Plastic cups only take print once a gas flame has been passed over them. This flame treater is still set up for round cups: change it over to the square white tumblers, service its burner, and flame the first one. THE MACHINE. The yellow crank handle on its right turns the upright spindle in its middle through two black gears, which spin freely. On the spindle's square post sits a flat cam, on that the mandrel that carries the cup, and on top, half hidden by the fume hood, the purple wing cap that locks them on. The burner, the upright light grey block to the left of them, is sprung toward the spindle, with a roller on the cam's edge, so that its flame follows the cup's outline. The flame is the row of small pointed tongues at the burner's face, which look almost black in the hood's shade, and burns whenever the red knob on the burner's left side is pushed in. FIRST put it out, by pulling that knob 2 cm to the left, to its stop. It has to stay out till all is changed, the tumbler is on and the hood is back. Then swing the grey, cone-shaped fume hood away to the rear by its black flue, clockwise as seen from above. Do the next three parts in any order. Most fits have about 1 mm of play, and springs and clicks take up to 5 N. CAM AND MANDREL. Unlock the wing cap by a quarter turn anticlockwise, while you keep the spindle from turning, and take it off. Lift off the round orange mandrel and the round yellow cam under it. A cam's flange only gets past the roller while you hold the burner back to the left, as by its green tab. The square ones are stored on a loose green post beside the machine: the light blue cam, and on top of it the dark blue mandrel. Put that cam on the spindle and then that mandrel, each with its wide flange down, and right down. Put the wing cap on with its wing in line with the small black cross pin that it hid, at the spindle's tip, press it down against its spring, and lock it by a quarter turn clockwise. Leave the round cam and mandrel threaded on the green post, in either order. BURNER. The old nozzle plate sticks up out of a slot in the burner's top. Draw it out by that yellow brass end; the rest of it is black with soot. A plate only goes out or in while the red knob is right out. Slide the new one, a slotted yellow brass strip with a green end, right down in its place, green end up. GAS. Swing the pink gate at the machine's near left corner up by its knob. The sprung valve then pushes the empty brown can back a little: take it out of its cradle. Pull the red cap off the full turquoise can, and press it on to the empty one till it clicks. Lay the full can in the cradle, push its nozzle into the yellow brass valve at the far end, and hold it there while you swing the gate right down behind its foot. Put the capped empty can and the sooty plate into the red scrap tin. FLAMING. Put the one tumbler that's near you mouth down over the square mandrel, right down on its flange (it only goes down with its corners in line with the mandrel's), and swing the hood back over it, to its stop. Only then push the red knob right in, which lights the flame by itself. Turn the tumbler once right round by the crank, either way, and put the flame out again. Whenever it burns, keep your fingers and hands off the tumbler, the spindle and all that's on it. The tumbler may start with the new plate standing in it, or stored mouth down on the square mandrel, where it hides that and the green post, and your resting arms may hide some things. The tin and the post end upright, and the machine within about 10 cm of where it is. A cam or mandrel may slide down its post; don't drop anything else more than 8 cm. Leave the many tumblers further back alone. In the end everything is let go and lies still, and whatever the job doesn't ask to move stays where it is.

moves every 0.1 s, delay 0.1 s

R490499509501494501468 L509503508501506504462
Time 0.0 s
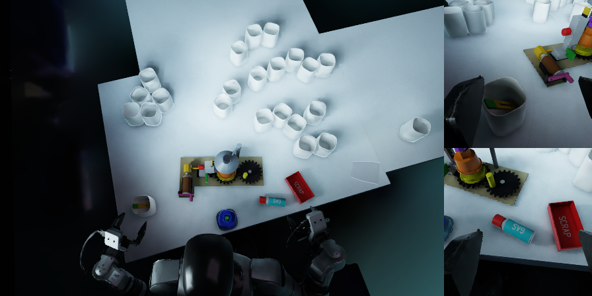C571 R566739272468558575593503537080e567734208 L427743269535527590594493465080e443750205

R481497518503489503468 L518505517502511508462
R467496529505481505481 L531508529503519514476
R458496535505476506500 L540511536504524519494e481496515
R455497537505474506500 L546513540504528521500e476494521
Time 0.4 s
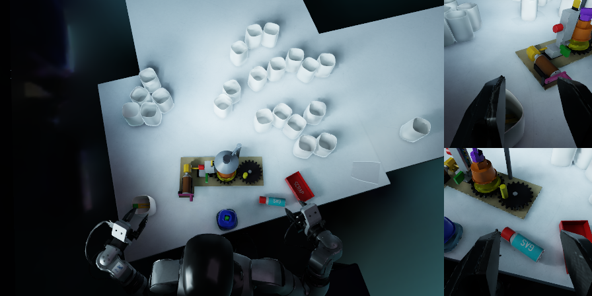C571 R556737281451551571584504554049e569735216 L436745278547530583585507449043e440750210

R456498535504474506500 L548515541504529520500
R459499533503476506500 L546515540504527519500
R461499532504477505500 L543515536503525519500
R462498530504478505500 L538515532503523517500
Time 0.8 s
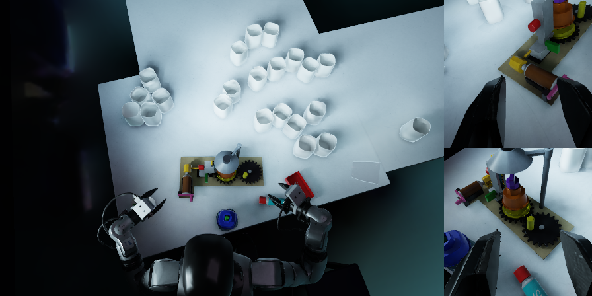C571 R543736292431544558566506574049e570736229 L449748292563539567563526427043e433749220

R464498530504478504500 L535514530503521516500
R466498529504479504500 L532513527502519515500
R467498528504480504500 L530512526502518515500
R468497527505480504500 L530511527502519515500
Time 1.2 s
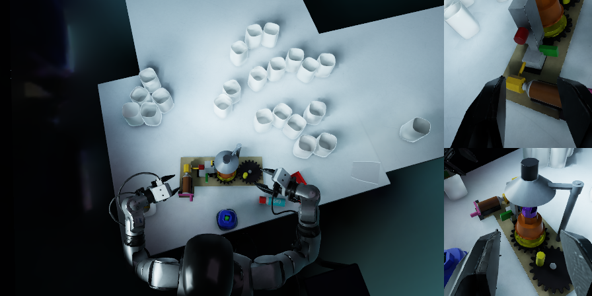C571 R529734304415535538543505590049e567734245 L463752304570551550533539414043e430745237

R468497527505480504500e486487540 L530511527503519515500
R470497525505481503500e484484538 L527511525503518514500
R472496523504482504500 L524511523502516513500
R475495521505484504500 L515506515502510508500
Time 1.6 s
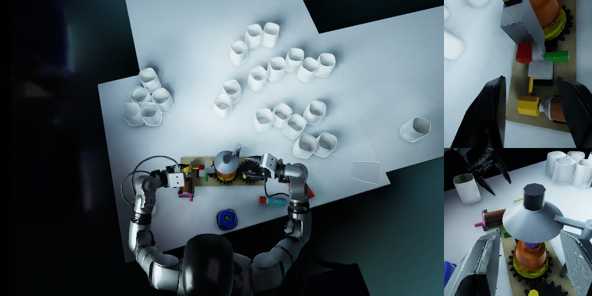C571 R518734313406529519521503598049e561730259 L473756314570562536506544411043e433742251

R478496520505486503500 L506502507501505504500
R487496512504492501500 L501498502e497494503
R493496504503496500500 L501493503e496494502
R498494500503498500500 L503491503503501499500
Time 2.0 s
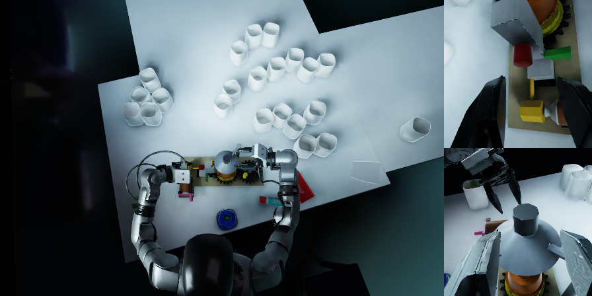C571 R513735318404527510511502599049e554726267 L473759315568566531500542409043e434740255

R497492500503498500500 L504489504503501498500
R497492500503498500500 L501492503
R496491501503498500500 L501494502
R497491501503498501500 L500497501
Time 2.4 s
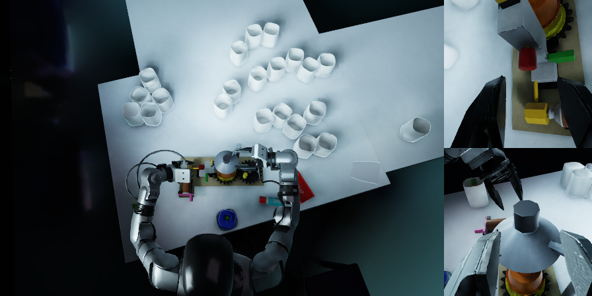C571 R513735318404527509510501600049e554726267 L474757315569565532500544410043e434739255

R498493500 L499498501
R499497500
R499498500
hold
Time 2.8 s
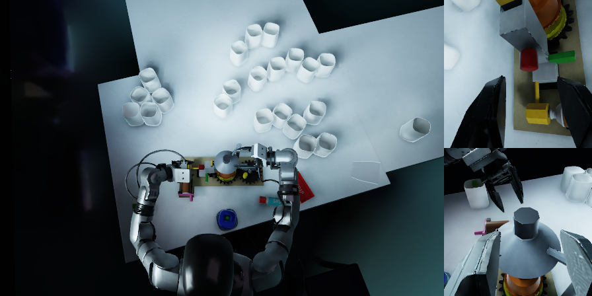C571 R512733318404526508509499600049e554726267 L474757315569564532500545411043e434739255

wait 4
L505504502
L509508503
L512512504
L512513504
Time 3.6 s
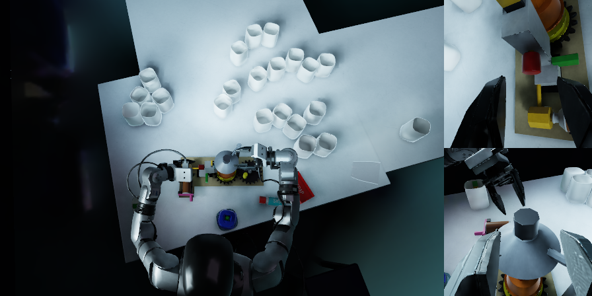C571 R512733318404526508508499600049e554726267 L477758317570564533501545411043e435739256

L508510503
L508510503
L509510503
L511510503
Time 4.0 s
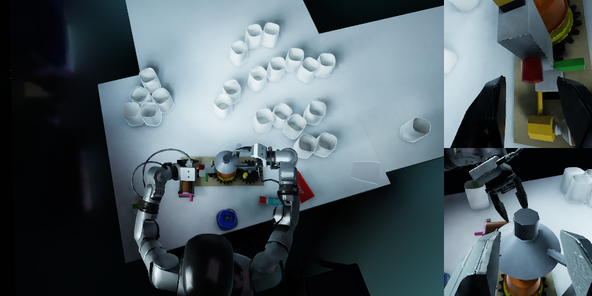C571 R512733318404526508508499600049e554726267 L479761318570564533501545411043e437740257

L510510503
L509510502
L507508502
L504505500500500500460
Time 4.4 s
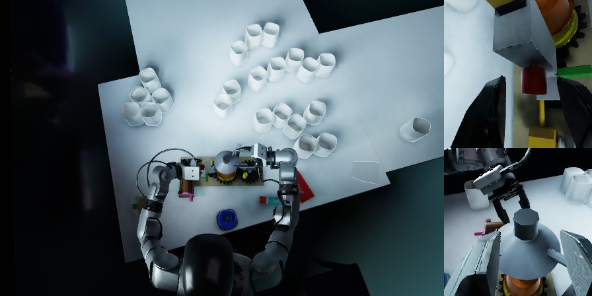C571 R512733318404526508508499600049e554726267 L482764319569564533501545411043e439741258

L502502500500500500460
L502501499500501500473
L502500501501500500480
L502500501501500500480
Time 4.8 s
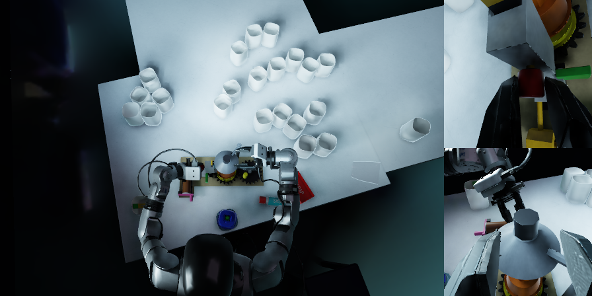C571 R512733318404526508508499600049e554726267 L482765319570564532500544410022e439741258

L502500501501500500480
L498500501
L496500501
L493500501
L491500501
L490500501
L491500501
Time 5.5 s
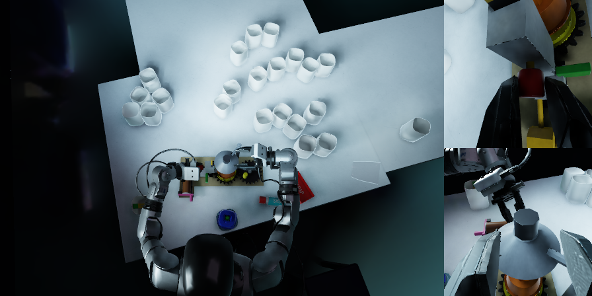C571 R512733318404526508508499600049e554726267 L481765319570564532500545411022e439741258

L492500501
L491500501
L491500501
L491500501
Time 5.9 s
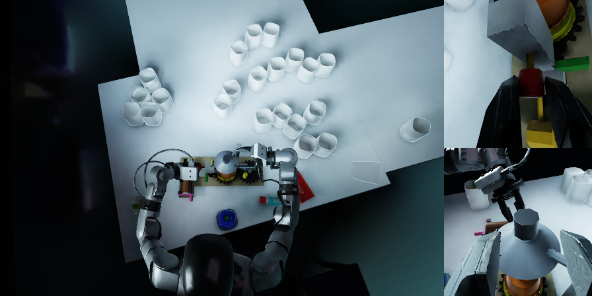C571 R512733318404526508508499600049e554726267 L479765319570564532500545411022e438740258

L491500501
L491500501
L491500501
L492500501
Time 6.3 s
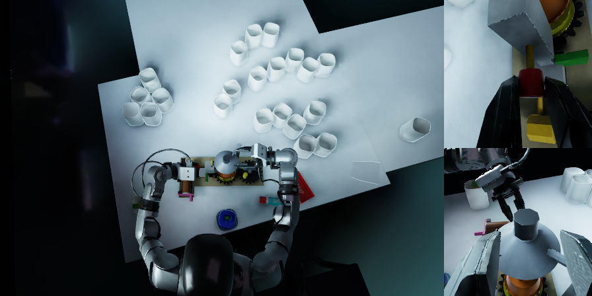C571 R512733318404526508508499600049e554726267 L478765319570564532500545411022e438740258

L495500501
L498501501
L498501501500499501522
L498500501500499501522
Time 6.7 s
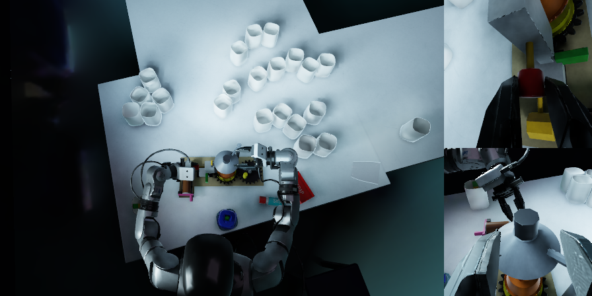C571 R512733318404526508508499600049e554726267 L477765319570564532500545411023e437740258

L498500500500499500517
L499501498
hold
L499501498
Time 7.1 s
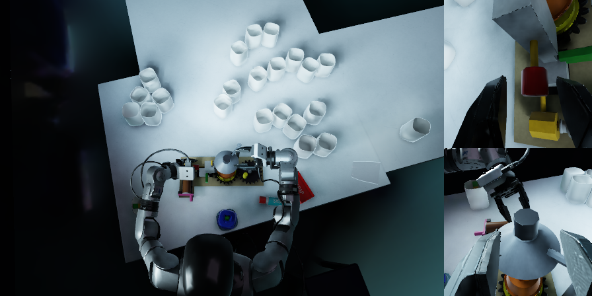C571 R512733318404526508508499600049e554726267 L477765320570563534501546411042e437740257

L499501498
hold
hold
hold
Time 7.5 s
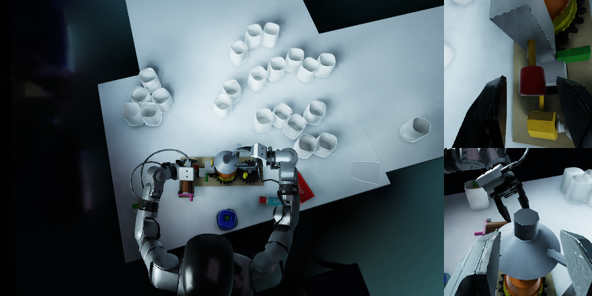C571 R512733318404526508508499600049e553726267 L477765319570564533501546411042e437740257

hold
R493503501 L492494497
R487505501 L485488494
R482507502500501499500 L481483492
R481511501 L481481492
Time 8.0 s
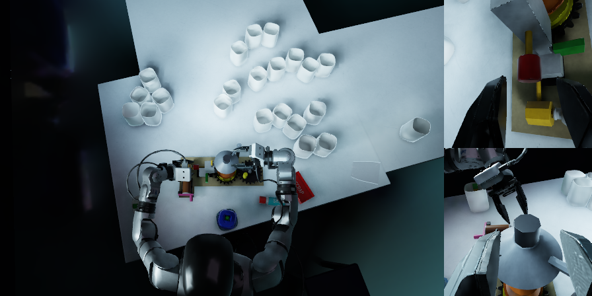C571 R509733318403525508508499600049e552726268 L473763318569564533501545411042e435739256

R481513501 L480480492
R482513501 L479479491
R489510501499501498483e501500499 L487486494
R495507500499501498483e504499499 L495492498
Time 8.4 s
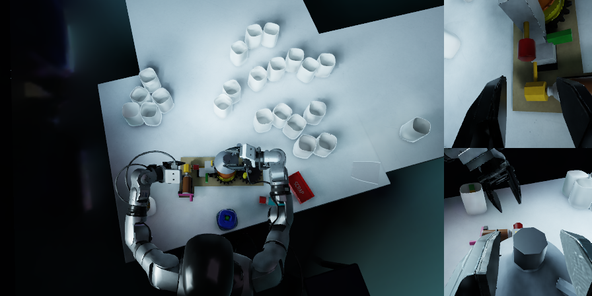C571 R502736319404525509509499600045e550728268 L465756315569564533501545411042e431737253

R499504498499500499490 L500498500
R498501498
hold
R500502500
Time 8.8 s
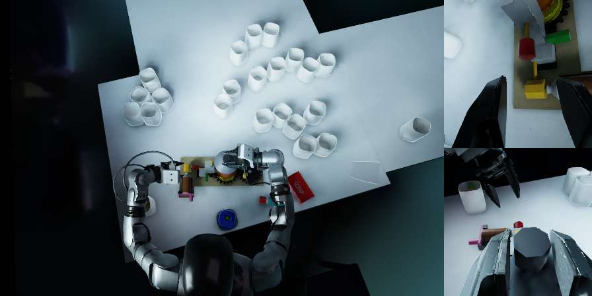C571 R502736318404527509509499600032e551728268 L465755314570564533501545411042e430737253

R501502500
R495501507500506500500
R489501515500511500500
R486500521500515501500
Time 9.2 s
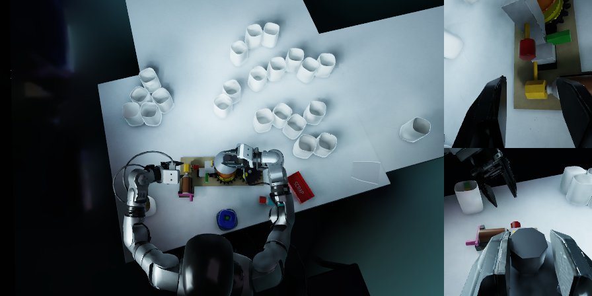C571 R500737321405527514515499599032e550728268 L465755314570564533501545411042e430736253

R486500525500517501500 Le495494500
R491500528500518500500 Le495493500
R495500530500518500500
R499499532500519499500
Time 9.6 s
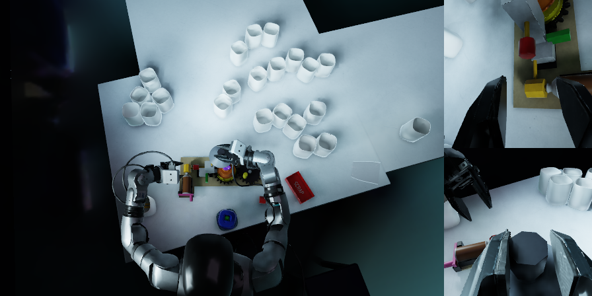C571 R495737327408526530531500595032e547730268 L465755314570564533501545411042e429735253

R504499533500520499500
R509499533500520499500
R513499534501520500500
R517499533501520500500
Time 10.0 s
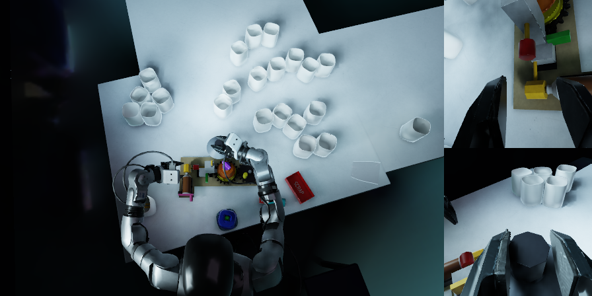C571 R495737339418526550552500585032e543729270 L465755314570563533501545411042e429735253

R518498530501519500500
R520497527501518499500
R521497525501518499500
R522498521501518499500
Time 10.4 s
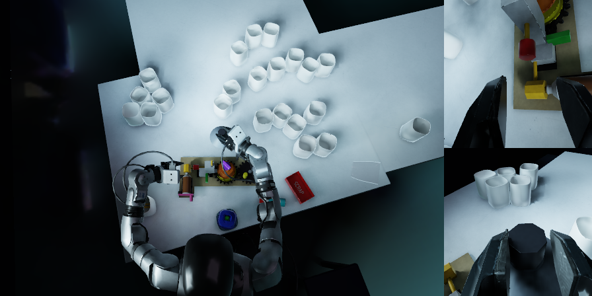C571 R501737349431526567570500572032e541728271 L465755314570563533501545411042e428735253

R524498519501518500500 Le497495500
R525497515501517500500 Le496495500
R525498512500516500500
R523498508500514499500
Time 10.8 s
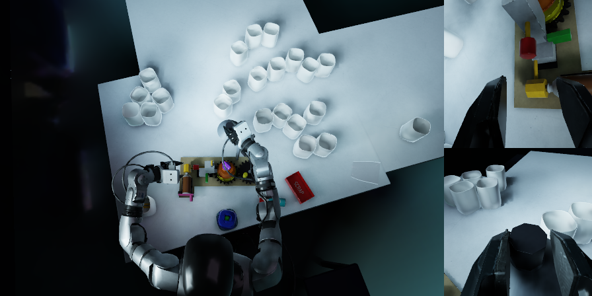C571 R508737354444526579582500558032e540728272 L465755314570564533501545411042e428734253

R522498506500513499500
R514499503501508499500
R508498502501504499500
R502498501501501499519
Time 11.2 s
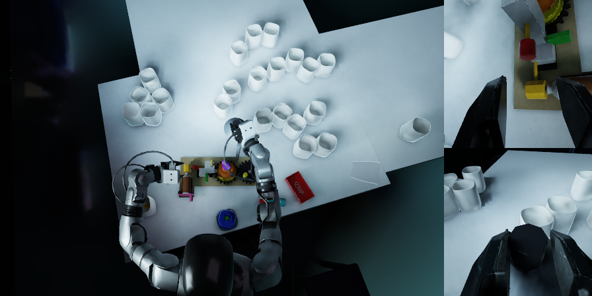C571 R514737356455527585588500547032e541729271 L465755314570563533501545411042e428734253

R499499500501499499519
R501495494501499499510
R505491488
R507486483
